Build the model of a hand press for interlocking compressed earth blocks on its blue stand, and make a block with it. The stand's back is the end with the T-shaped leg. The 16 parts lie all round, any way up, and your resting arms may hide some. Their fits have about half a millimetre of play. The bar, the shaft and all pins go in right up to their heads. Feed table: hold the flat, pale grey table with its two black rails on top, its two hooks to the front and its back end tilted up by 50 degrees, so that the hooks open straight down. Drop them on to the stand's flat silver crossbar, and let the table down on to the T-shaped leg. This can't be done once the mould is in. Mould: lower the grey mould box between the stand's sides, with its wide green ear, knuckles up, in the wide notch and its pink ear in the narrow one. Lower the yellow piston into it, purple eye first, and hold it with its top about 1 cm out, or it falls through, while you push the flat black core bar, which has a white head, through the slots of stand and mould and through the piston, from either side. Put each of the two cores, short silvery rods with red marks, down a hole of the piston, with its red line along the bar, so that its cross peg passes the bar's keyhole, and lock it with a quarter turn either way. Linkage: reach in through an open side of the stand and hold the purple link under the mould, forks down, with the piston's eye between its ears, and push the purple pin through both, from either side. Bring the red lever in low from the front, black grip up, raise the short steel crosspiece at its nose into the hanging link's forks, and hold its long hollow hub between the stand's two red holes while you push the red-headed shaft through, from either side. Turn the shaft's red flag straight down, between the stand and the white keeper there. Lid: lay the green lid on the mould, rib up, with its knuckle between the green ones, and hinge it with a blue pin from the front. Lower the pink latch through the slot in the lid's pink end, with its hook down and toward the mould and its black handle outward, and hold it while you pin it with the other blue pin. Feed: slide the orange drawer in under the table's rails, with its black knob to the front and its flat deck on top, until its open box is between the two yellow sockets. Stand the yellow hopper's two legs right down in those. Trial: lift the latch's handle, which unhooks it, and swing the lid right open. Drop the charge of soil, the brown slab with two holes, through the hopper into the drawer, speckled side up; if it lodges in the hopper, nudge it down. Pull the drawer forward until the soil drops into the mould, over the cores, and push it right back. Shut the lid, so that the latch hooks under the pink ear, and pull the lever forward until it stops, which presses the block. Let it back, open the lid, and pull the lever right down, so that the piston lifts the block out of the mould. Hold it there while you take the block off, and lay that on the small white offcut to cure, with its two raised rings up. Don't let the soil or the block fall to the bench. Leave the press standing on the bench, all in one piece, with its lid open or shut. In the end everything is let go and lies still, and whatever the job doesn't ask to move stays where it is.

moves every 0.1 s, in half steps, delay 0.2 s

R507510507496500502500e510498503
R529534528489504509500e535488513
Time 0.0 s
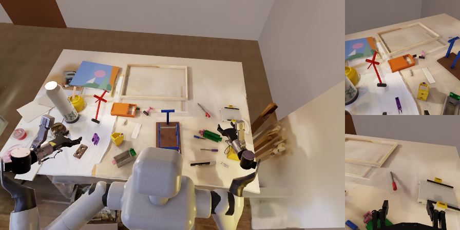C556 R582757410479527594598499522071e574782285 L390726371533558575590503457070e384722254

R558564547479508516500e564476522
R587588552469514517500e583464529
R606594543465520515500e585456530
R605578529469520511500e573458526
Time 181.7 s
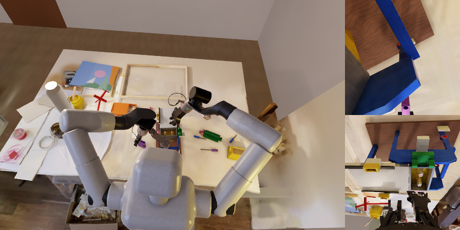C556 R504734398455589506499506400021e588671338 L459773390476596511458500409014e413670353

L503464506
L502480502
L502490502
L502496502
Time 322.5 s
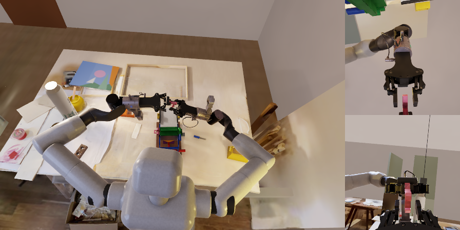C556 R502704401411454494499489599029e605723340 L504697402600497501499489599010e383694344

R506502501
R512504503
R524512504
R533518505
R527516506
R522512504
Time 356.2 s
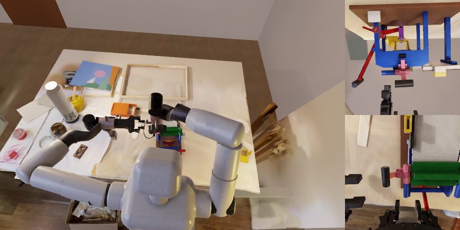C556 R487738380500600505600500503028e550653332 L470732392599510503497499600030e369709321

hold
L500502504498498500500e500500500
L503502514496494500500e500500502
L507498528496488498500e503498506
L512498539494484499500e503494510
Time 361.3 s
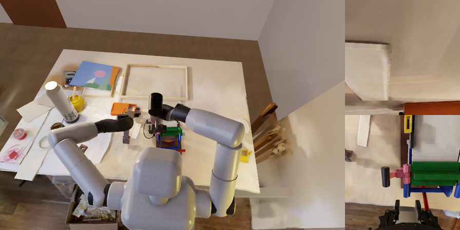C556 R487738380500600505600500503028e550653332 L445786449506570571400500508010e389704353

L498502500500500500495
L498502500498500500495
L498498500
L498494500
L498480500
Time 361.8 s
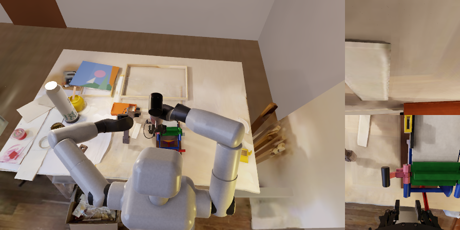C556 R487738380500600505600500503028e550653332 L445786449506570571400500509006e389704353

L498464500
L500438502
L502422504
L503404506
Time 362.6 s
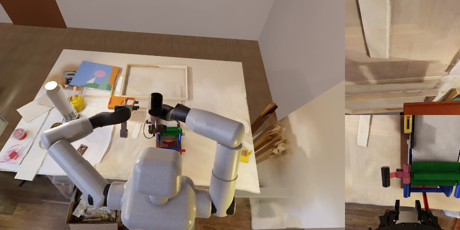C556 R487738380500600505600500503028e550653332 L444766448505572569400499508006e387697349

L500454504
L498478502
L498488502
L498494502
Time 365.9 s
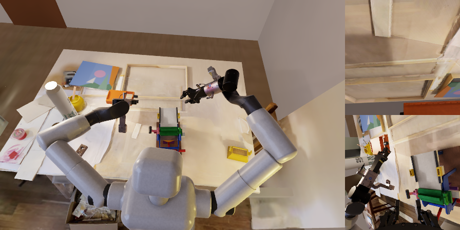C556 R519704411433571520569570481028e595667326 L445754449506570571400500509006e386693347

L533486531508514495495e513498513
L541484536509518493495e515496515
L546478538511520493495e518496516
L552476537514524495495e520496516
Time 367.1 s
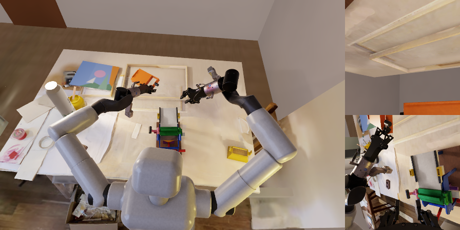C556 R519704411433571519569570480028e595667327 L478739463554550568421503561006e396691355

L554504479503542508495e532500521
L548508472503542510495e532500519
L539514466501540510495e530500517
L531518463497538512495e532500517
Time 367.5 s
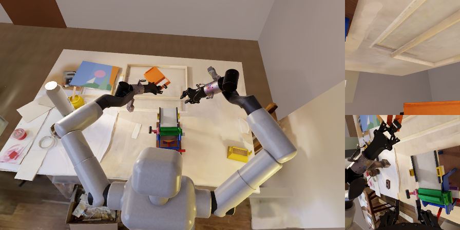C556 R519704411433571519569570480028e595667327 L490737459570550550443497582006e402691359

L523522462495536514495e532502517
L517522462495534514495e530502515
L510524461495532514495e527502514
L505524461493528515495e525502512
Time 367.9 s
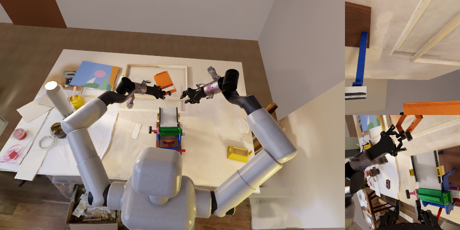C556 R519704411433571519569570480028e595667327 L496740451577557529468495595006e408690362

L499524464493524515495e523502510
L495520470493522513495e521504510
L494518474493518511495e519504508
L492514481495514509495e515502507
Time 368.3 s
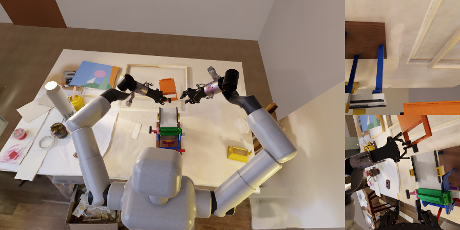C556 R519704411433571519569570480028e595667327 L497744442575566510489497599006e412691364

L495512484497510506495e511502505
L495510492498504504495e506502503
L498506496e504502502
L500504498
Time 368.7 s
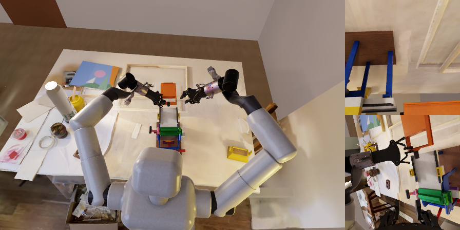C556 R519704411433571519569570480028e595667327 L495746439572569502497500600006e414691366

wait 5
L500502498
L499502494
L499502494
L498500496
L498500496
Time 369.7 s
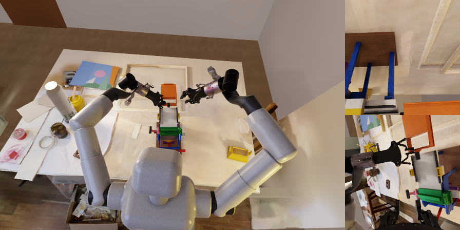C556 R519704411433571519569570480028e595667327 L496747438572570501498500600006e414691365

L497500494500498502495
L497500492
L497498492
L498500496
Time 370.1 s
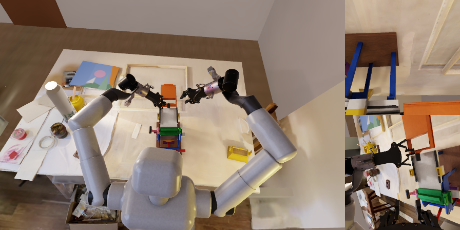C556 R519704411433571519569570480028e595667327 L496747437571570501498500600006e413690365

L498500496
L497500494
L498500496
hold
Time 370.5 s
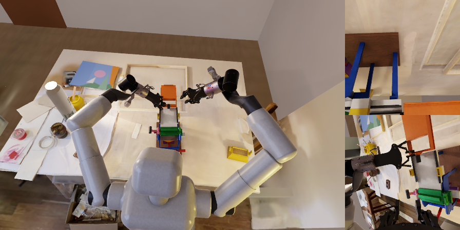C556 R519704411433571519569570480028e595667327 L496747435571571502498500600006e412690364

hold
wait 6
L500500498
L500500496
L501500494
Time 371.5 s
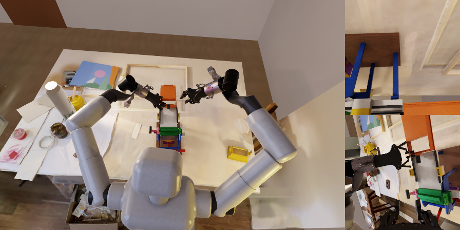C556 R519704411433571519569570480028e595667327 L496747435571571502497500600006e412689364

L501500492
L501500492
L501500492
L499500492
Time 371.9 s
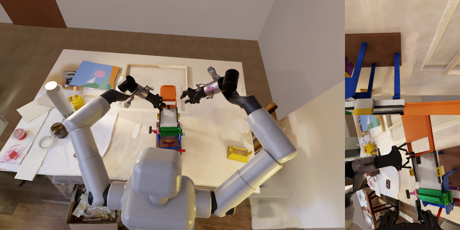C556 R519704411433571519569570480028e595667327 L496747434571570502497500600006e411689363

L499500492
L499500492
L501500492
L501500492
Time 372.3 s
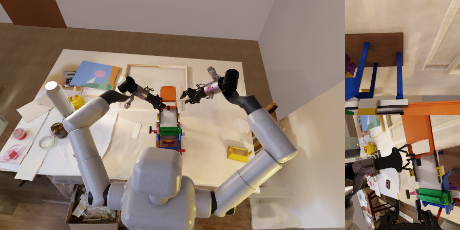C556 R519704411433571519569570480028e595667327 L496747432571570502497500600006e410689363

L501500492
L499500494
L499500494
L499500494
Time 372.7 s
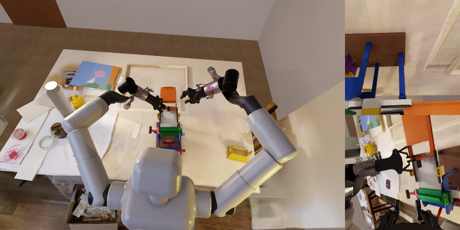C556 R519704411433571519569570480028e595667327 L496747431571570502497500600006e409688362

L501500494
L501500492
L499500492
L499500494
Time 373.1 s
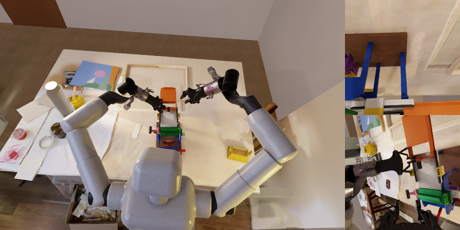C556 R519704411433571519569570480028e595667327 L496747430571570502497500600006e408688361

L500500496
L501500494
L501500492
L501500492
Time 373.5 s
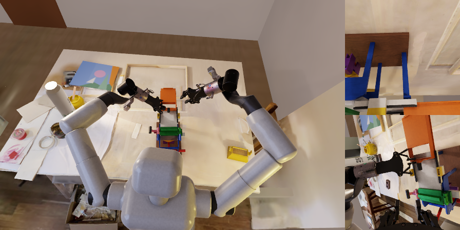C556 R519704411433571519569570480028e595667327 L496747429571570502497500600006e407688361

L499500492
L499500494
L499500494
L501500494
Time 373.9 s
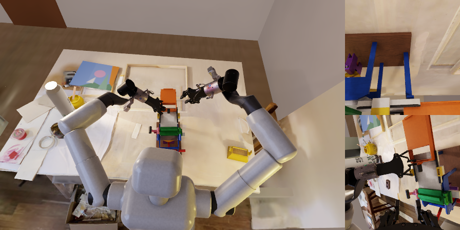C556 R519704411433571519569570480028e595667327 L496747427571570502497500600006e406687360

L501500492
L499500492
L499500492
L499500494
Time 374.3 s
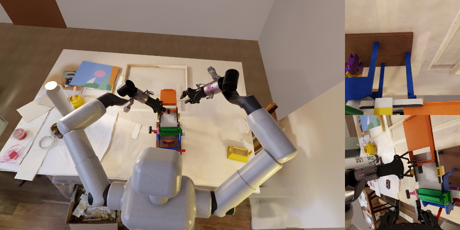C556 R519704411433571519569570480028e595667327 L496747426571570502497500600006e405687359

L501500494
L501500494
L499500492
L499500492
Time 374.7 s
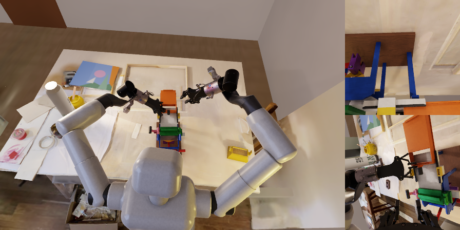C556 R519704411433571519569570480028e595667327 L496747425571570502497500600006e404687359

L499500492
L501500494
L501500494
L499500494
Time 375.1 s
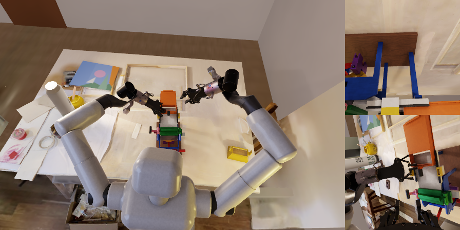C556 R519704411433571519569570480028e595667327 L496747423571570502497500600006e403687358

L499500492
L499500492
L501500492
L502500496
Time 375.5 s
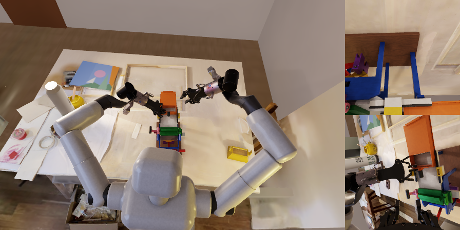C556 R519704411433571519569570480028e595667327 L496747422571570502497500600006e402686358

L502500496
L499500494
L499500492
L501500492
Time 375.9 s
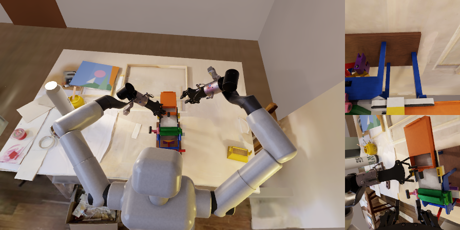C556 R519704411433571519569570480028e595667327 L496747421571570502497500600006e402686357

L501500492
L499500494
L499500494
L499500494
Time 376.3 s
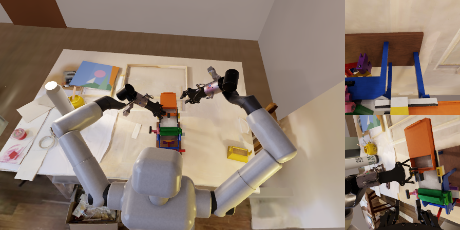C556 R519704411433571519569570480028e595667327 L496747420571570502497500600006e401686356

L501500492
L501500492
L501500492
L499500494
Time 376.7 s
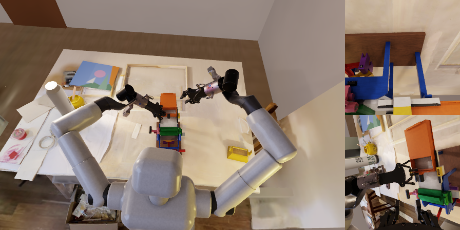C556 R519704411433571519569570480028e595667327 L496747418571570502497500600006e400686356

L499500494
L499500494
L501500492
L501500492
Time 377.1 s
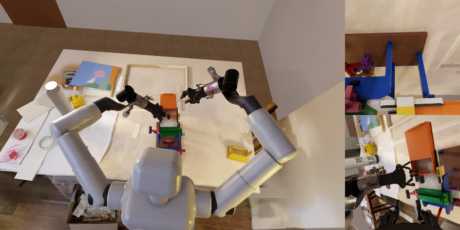C556 R519704411433571519569570480028e595667327 L496747417571570502497500600006e400686355

L501500492
L499500494
L499500494
L499500494
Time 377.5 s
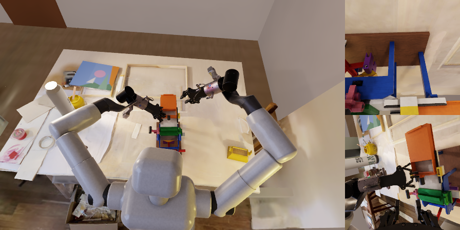C556 R519704411433571519569570480028e595667327 L496747416571570502497500600006e399686355

L501500492
L501500492
L499500492
L499500494
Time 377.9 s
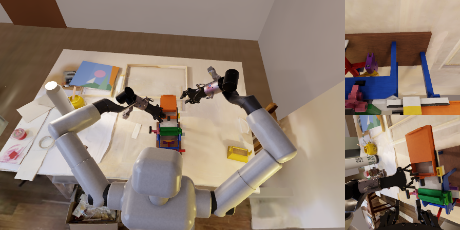C556 R519704411433571519569570480028e595667327 L496747414571570502497500600006e398685354

L499500494
L501500494
L501500494
L501500492
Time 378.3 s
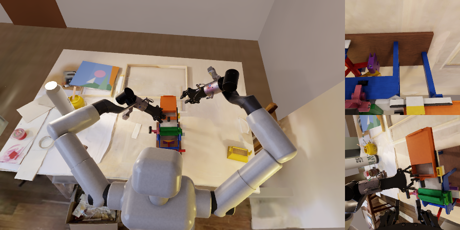C556 R519704411433571519569570480028e595667327 L496747413571570502497500600006e397685353

L499500492
L499500494
L499500494
L501500494
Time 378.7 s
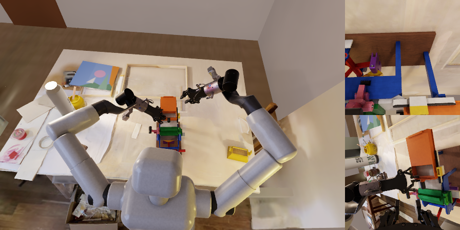C556 R519704411433571519569570480028e595667327 L496747412571570502497500600006e397685353

L501500492
L500500496
hold
hold
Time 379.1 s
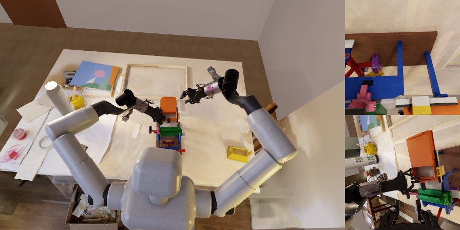C556 R519704411433571519569570480028e595667327 L496747411571571502497500600006e396685352

hold
L500500500500498500521
L500500500500500500521
L500500498500500500518
L500500500500500500505
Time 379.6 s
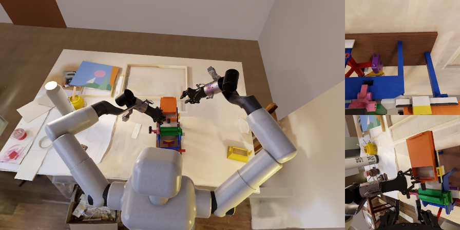C556 R519704411433571519569570480028e595667327 L496747411571570502497500600015e396685352

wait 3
L498498500
L496496500
L484486499
L476476500
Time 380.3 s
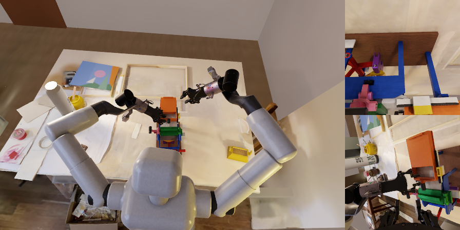C556 R519704411433571519569570480028e595667327 L496746410571570502497500600026e396685352

L468468501
L464464501
L468470503
L476478504
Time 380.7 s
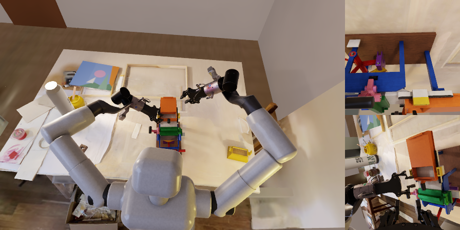C556 R519704411433571519569570480028e595667327 L492742410571570501497501600026e393684349

L488490503
L494496505
hold
hold
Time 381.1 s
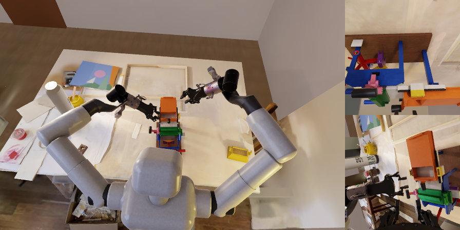C556 R519704411433571519569570480028e595667327 L488738410571570502497500600026e391683347

R496498498498500504500e502502500
R486490499495504516500e512512501
R474478502489512535500e526528502
R470464507481518552500e540544500
R477452514476524564500e548556498
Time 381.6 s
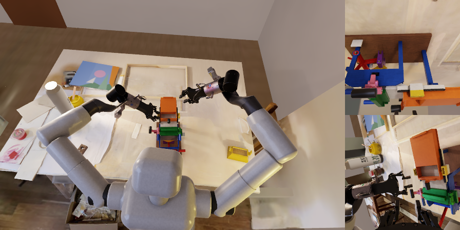C556 R516703411427566520562575477028e596669327 L488738410571570502497500600026e391683347

R495442529471532573500e555568491
R524436540465540579500e561578482
R559440555459546582500e562586472
R598456563455552580500e558588459
